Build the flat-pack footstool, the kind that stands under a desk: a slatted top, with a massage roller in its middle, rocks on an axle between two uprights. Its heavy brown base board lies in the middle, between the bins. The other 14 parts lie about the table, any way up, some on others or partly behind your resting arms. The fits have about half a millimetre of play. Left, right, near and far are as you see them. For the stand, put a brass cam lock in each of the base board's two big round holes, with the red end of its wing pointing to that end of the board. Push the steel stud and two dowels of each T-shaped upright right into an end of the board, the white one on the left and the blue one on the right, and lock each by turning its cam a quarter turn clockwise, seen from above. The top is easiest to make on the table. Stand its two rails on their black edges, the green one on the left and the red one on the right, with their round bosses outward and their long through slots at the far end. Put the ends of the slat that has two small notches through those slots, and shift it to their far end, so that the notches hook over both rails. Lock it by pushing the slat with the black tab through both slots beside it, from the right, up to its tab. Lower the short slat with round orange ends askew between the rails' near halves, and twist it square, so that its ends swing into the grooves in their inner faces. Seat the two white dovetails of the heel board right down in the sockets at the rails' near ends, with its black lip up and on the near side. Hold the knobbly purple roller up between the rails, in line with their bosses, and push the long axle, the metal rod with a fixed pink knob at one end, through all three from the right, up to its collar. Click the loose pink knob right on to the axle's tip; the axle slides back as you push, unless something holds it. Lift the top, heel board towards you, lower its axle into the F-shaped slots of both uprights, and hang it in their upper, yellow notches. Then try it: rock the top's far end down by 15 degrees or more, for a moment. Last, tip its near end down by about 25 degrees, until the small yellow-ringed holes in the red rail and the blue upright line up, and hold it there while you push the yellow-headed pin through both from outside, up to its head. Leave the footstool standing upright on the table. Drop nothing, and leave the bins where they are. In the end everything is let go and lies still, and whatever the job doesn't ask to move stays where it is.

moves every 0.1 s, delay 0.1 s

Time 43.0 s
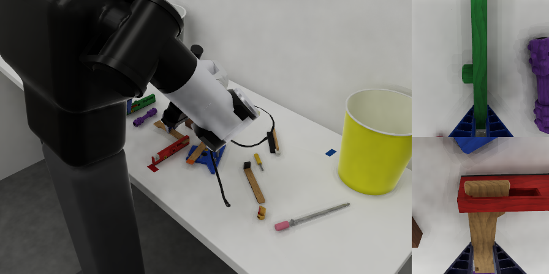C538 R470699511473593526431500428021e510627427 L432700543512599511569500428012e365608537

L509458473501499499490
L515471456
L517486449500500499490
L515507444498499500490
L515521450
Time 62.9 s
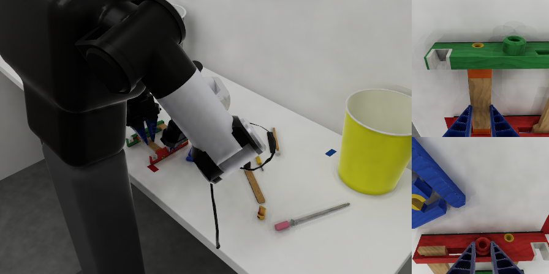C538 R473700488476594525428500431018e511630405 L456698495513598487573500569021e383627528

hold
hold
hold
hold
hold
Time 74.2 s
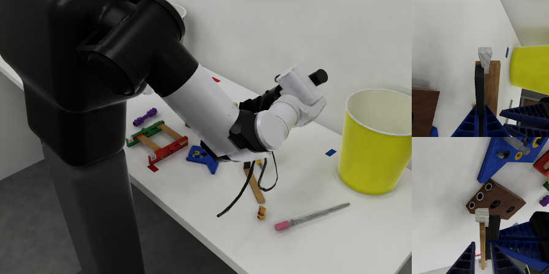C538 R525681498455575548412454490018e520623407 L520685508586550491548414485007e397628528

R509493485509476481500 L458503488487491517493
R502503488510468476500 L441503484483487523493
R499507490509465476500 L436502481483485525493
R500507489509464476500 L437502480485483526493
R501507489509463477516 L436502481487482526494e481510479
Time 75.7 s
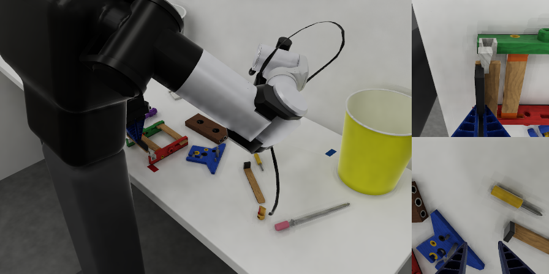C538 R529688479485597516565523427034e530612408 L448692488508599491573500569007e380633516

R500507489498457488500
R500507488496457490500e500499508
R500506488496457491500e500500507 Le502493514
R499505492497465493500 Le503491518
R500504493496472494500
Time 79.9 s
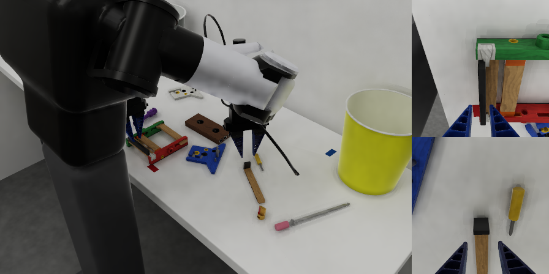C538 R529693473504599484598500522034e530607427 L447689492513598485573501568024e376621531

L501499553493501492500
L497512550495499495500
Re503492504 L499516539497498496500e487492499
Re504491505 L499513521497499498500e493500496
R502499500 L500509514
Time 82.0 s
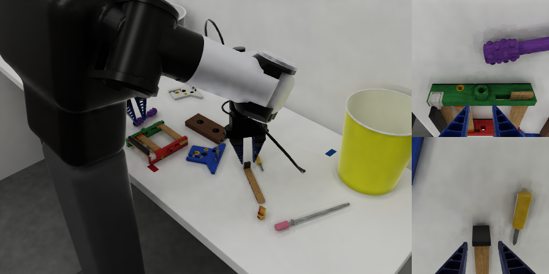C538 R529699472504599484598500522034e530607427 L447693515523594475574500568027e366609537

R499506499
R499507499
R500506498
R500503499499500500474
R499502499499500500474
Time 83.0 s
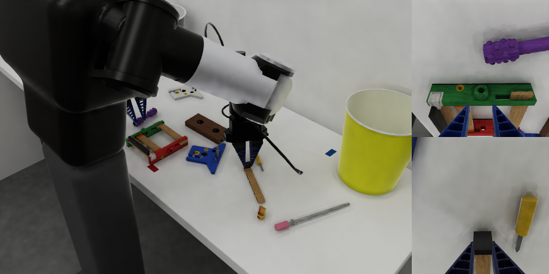C538 R529701471504598483598500521019e529608428 L447693515523594475574500568027e366609537

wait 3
L502506498
L503511496
L501509496
L501508497500501500500
L502509498
L501508498
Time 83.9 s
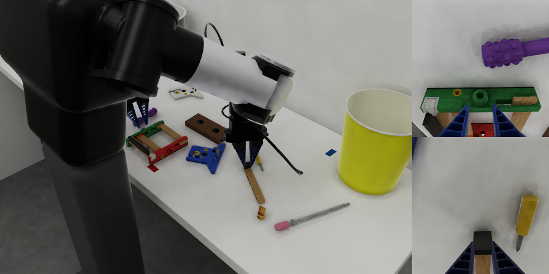C538 R529701471504598483598500521019e529608428 L448697514523594475574500567027e367612536

L500507498
L500505499
L500505498
L500506498
L500506498
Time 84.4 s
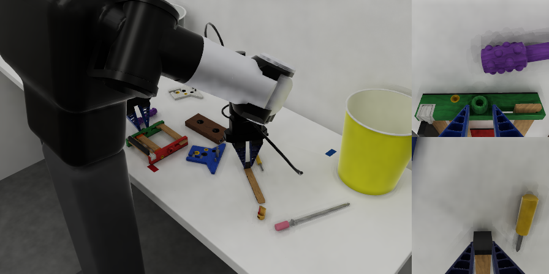C538 R529701471504598483598500521019e529608428 L449699513523594475574500567027e368614535

L499504499500500500480
L499502500500500500480
L498501500500500500490
L498501500500500500490
L498501500500500501490
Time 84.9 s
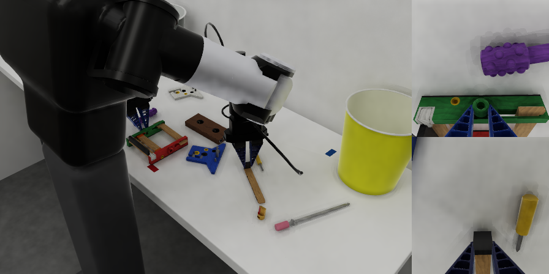C538 R529701471504598483598500521019e529608427 L450700513524594474574500567018e369614534

L498501500
L498501500
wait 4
R499490500500501500490
R499480500500503499490
R493481501503520498490
R485487500506537497490
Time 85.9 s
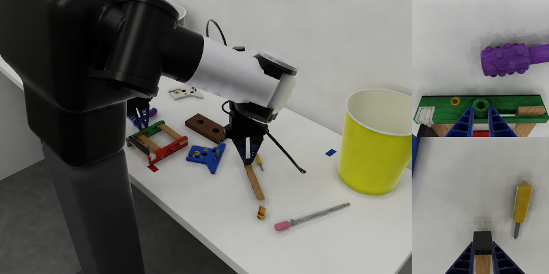C538 R528696471504599483599498513019e530607426 L449700513523594474574500567018e369614534

R482493497506542497490
R482495498506542498490
R482496498505542499490
R483497497505542500490
R482499497504542501490
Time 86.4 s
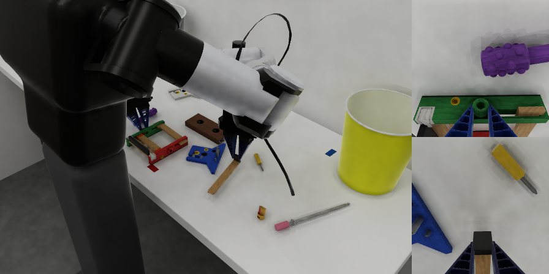C538 R520693470499600492577496437019e530610416 L449700513523594474574500567018e369614534

R482500497504542501490
R482500498504542502490
R482500497503542503490
R482501497503542504490
R482502497503542505490
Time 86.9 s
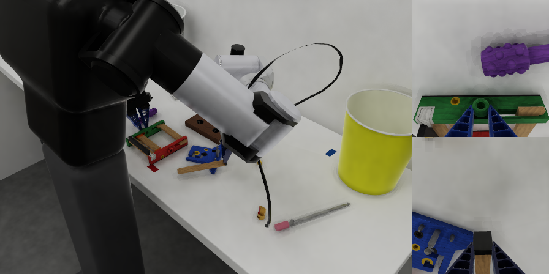C538 R511693468494600501506502400019e526616404 L449700513523594474574500567018e369614534

R482504497502543506490
R482505498502542506490
R483506498501534506490
R486506498501527505490
R491504500501518503490
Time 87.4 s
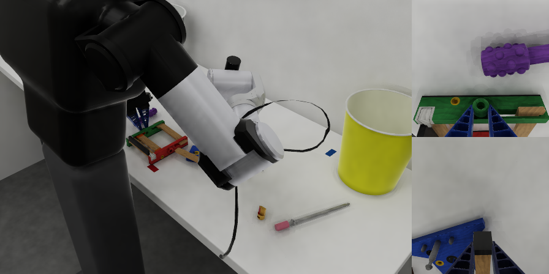C538 R503695467489599510437501423019e517623393 L449700513523594474574500567018e369614534

R493503499500510503490
R497501501500505502490
hold
hold
hold
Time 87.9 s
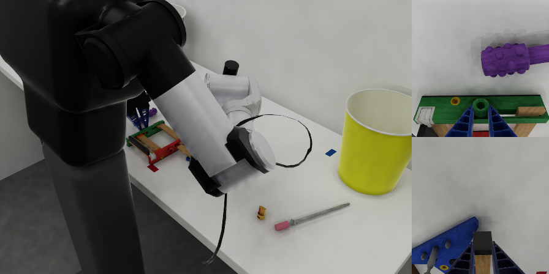C538 R501696466488599512426499432019e513625390 L449700513523594474574500567018e369614534

hold
R497500504500499500490
R494499507
R495499505
R496500504
R496500505
R495500505
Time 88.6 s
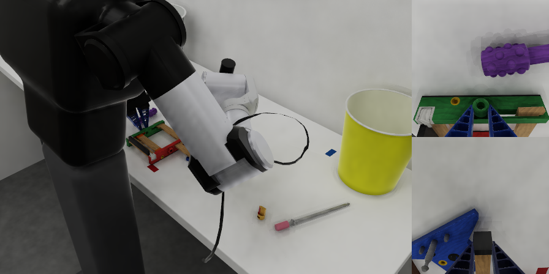C538 R499696469488598512427499432019e512626392 L449700513523594474574500567018e369614534

R496500504
R495500505
R495500505
R497500504
R499500502
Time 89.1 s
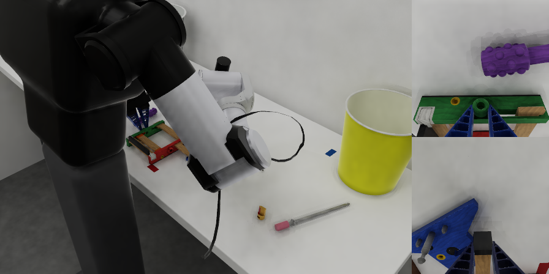C538 R497696471488598512427499432019e512628395 L449700513523594474574500567018e369614534

hold
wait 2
R493500507
R486500515
R480500521
R479500522
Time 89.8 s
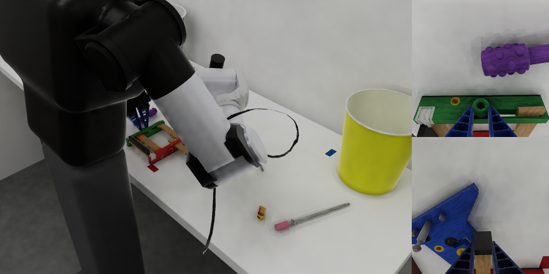C538 R493696476488599512427499432019e510629400 L449700513523594474574500567018e369614534

R478500523
R479500522
R487500513
R489500510
R488501512e500499513
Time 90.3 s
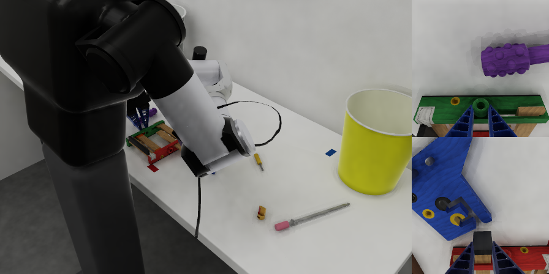C538 R484696486488599512427499432020e506632410 L449700513523594474574500567018e369614534

R489500511e502498512
R493500508
R493500508
R493500507
R494500506
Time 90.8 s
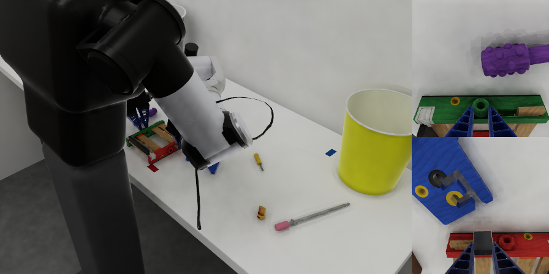C538 R479696491488599512427499432020e505632416 L449700513523594474574500567018e369614534

R495500505e505496506
R496500504e507496505
R496500504
R495500505
R496500504
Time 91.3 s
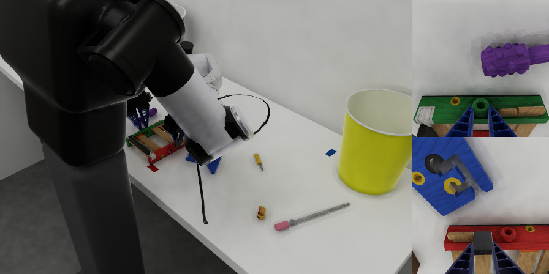C538 R477696493488599512427499432020e506631419 L449700513523594474574500567018e369614535

R497500502
R497500502e504498501
R497500502e504498501
R498500502
R498500502
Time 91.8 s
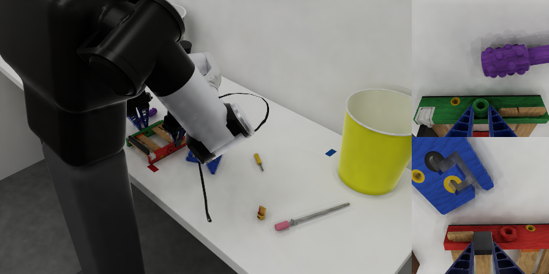C538 R477696493488599511427499432020e507631420 L449700513523594475574500567018e369614535

R497500502
R497500502
R498500502
R498500502
R497500502
R497500502
R498500502
R497500502
R498500501501500500514 L500500499500500500514
R499500501501500500510 L500500500500500500510
R500500499500500500506 L502499500500500499506
L503498500
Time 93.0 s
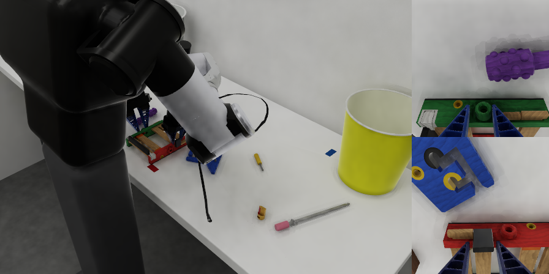C538 R476696494488599512427500432030e507630420 L448701513522594475574501567027e369614535

R502489498 L500488503
R504478496e514491502 L497478506
R517477485501498500492e523488487 L493478523500488504507
R528483471500496499492 L490481537500475508507
R538493458500497499500 L490488549502465510500
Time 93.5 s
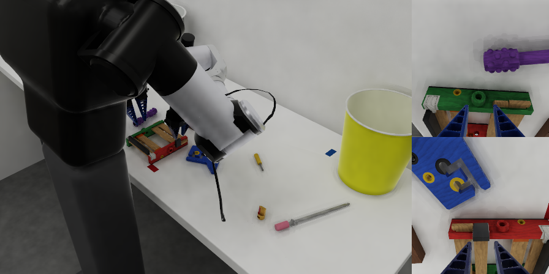C538 R481689489488599512428499430024e513627416 L446694519522595477564504576031e366610537

R541498453501496500500 L490494553503460511500
R544502449500496500500 L489497557504458510500
R542501452500495500500 L489497558504457508500
R543502451500496500500 L489498558504456506500e502509495
R544502451500496499500 L489498557505456505500e506513495
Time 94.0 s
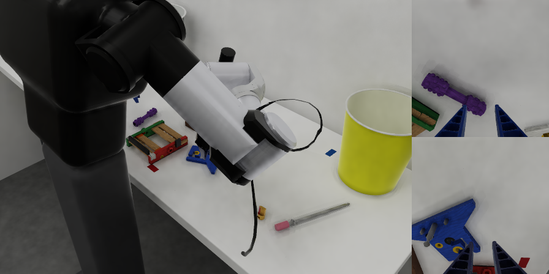C538 R502688464486598511435500424022e522616390 L440691548514599496491505599033e365607538

R544502449499496499500 L489497556506456503500
R544502449499496500500 L491496557507456501500
R545502449499497500500e496471466 L491496557508456499500
R545502449500497499500e494474471 L490497557509457498500
R537502457500498499500 L490497556509457496500
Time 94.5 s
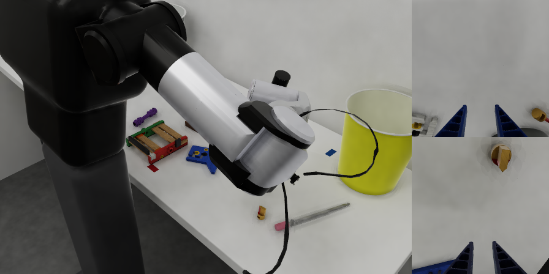C538 R524689438485598510443500418022e524600370 L434690578505598517419494559033e370613536

R531502465499498499500 L491496556510457494500e526521493
R519501478 L492497546508465494500e526522491
R513501485 L495498535506472493500
R505500493 L496498525505481495500
R503500497 L499498515503489497500e516511493
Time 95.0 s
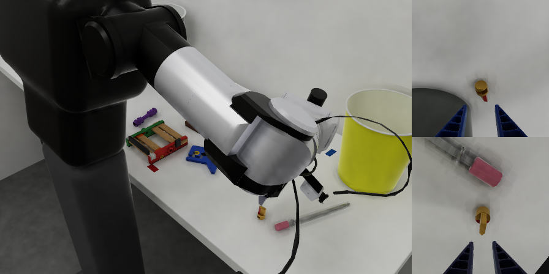C538 R535690425485598510445500416022e522593364 L429689601497595532400498497033e381621534

L500499507502495499500e512510492
L502499502
L501499502
L501499501
L502499501
L502499501
L501499501
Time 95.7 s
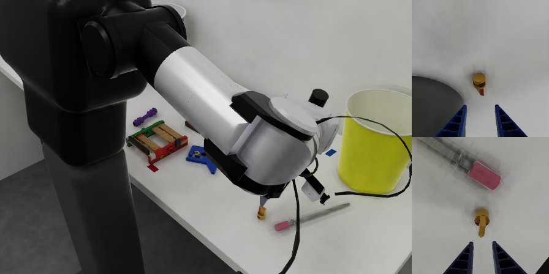C538 R535690425486598509445500416022e522593364 L429689604496594534400500490033e384623532

hold
hold
R500506500
R499512500
R498510500
R499508501
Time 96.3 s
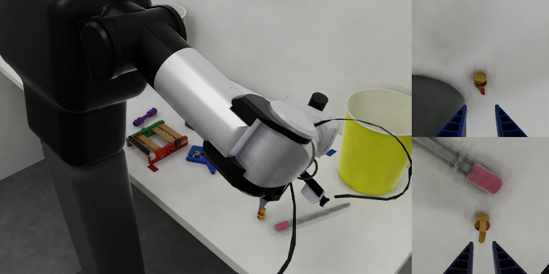C538 R535693425486599509445500416022e522595364 L429689604497594534400500490033e384623532

R500508501
R498508501
R499507501
R499505501
R499505500
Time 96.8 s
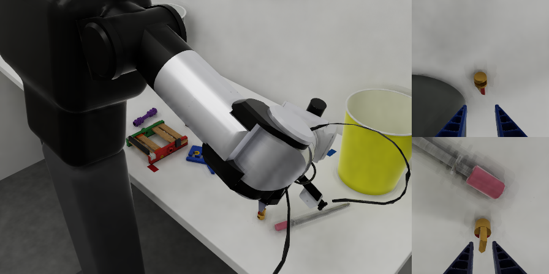C538 R535696425486599509445500416022e522597365 L429689604497594534400500490033e384623532

R499507501
R498506501
R499503500500500501478
R500501500500500500478
R499501500500500500492
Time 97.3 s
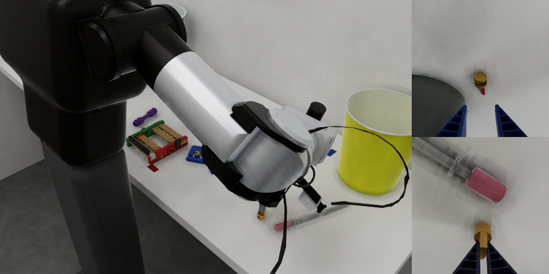C538 R535698425485598510445500416008e521598366 L429689604497594534400500490033e384623532

R499501500500500500494
R499501500500500500494
R499501500500500500494
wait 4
R499490501
R498481502
R493472521500503500494
R485469540500505500494
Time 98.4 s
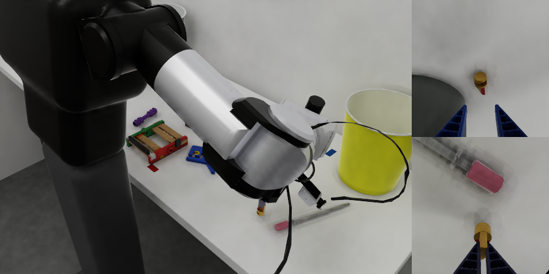C538 R533693427485598509444499417007e522597366 L429689604497594534400500490033e384623532

R481471553501505499494
R479477554501505499494
R478483556501505500494
R478487557501506499494
R478491557501506499494
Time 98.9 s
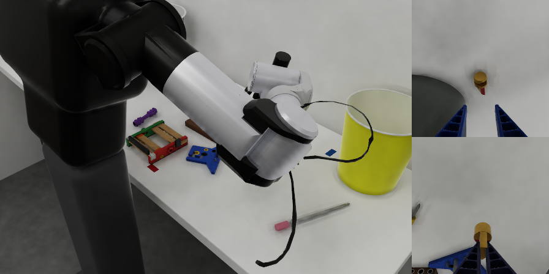C538 R523682453487599510433499426007e527604379 L429689604497594534400500490033e384623532

R477493556501506500494
R479496556500507500494
R479498556500507500494
R478499556500507499494
R478500555500507499494
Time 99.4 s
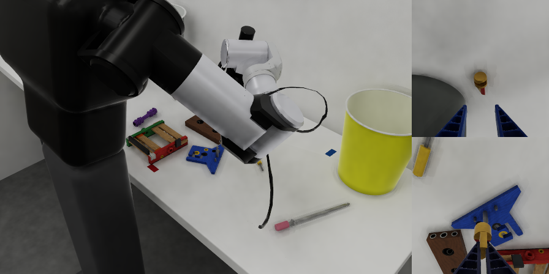C538 R511680482488599513423499436007e526615406 L429689604497594534400500490033e384623532

R478504555500507500494
R480508554500507500494
R480513553500507500494
R480517552500508500494
R485519541500506500494
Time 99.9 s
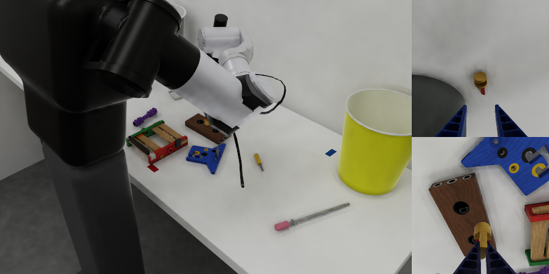C538 R499685511490598515415500447007e517619432 L429689604497594534400500490033e384623532

R489518531500504500494
R495513519499504499494
R496508512
R501503506
R502500501e504496502
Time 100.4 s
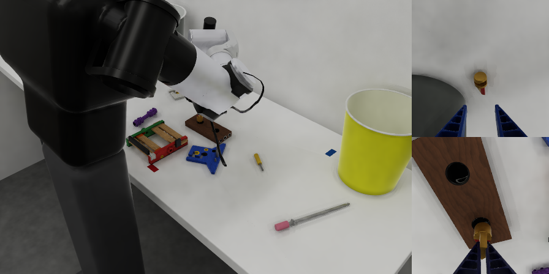C538 R494692524491599515412500452007e509618445 L429689604497594534400500490033e384623532

R502499500e505496500
R502499501
R501499501
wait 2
R501501500500497500494
R501504500500494500494
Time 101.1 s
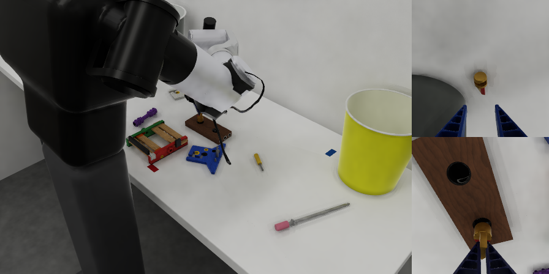C538 R494692524491599515413500451007e510617445 L429689604497594534400500490033e384623532

R501505500500491500494
R500505500500489500494
R500505501500488500494
R500505500500488500494e504490508
R500505500500491500494e504490507
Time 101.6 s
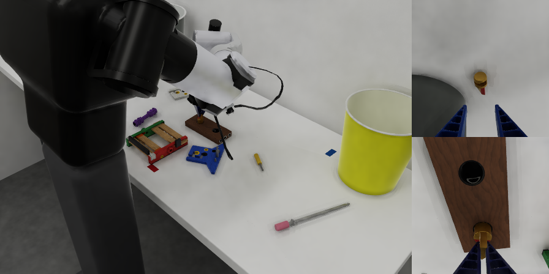C538 R494694524488598513424500435007e510615447 L429689604497594534400500490033e384623532

R502506499499493499494
R501507499499495499494
R501507499500497500494
R501507499500498500494
R501505499
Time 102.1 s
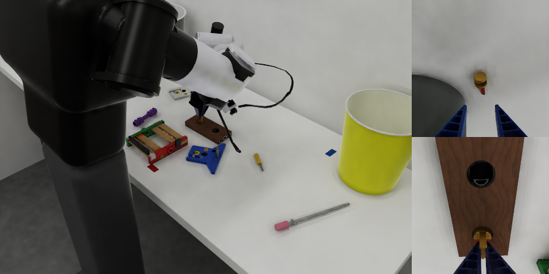C538 R494697524487598512431500428007e510613449 L429689604497594534400500490033e384623532

R501502499
hold
hold
R501501499500500500514 L500504501503500500500
R501500499500500500510 L500509502506499501500
R500500500500500500506 L501516499508499501500e507519478
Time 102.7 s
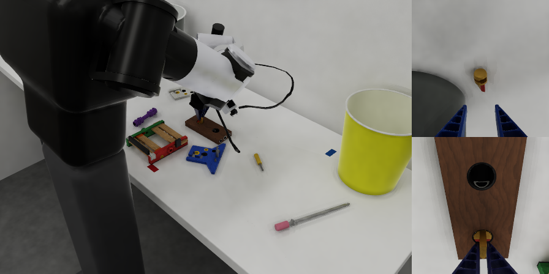C538 R494697524487598512431500428013e510613449 L429689605496592538401500489033e384624531

L501518500510500501500e509523472
R501490499 L500515498507499500500
R503479497e515490496 L500509499504499500500
R501472492507490499500e527493480 L500505499
R498471485513479498500 L500503498e512510487
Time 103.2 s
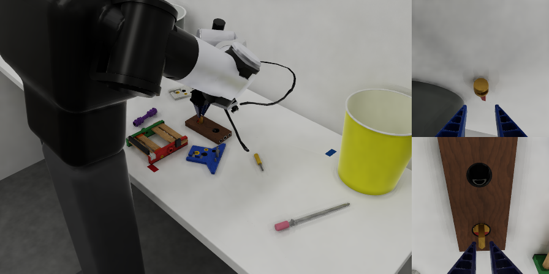C538 R495692523487598513433501426016e514612446 L429695606495587550401501488033e387631522

R492478477517472497505 Le516511485
R489482475521467496505 L501502498
R488484472522466494500
R489483473523468492500
R488483473524469489500e510499444 Le513506489
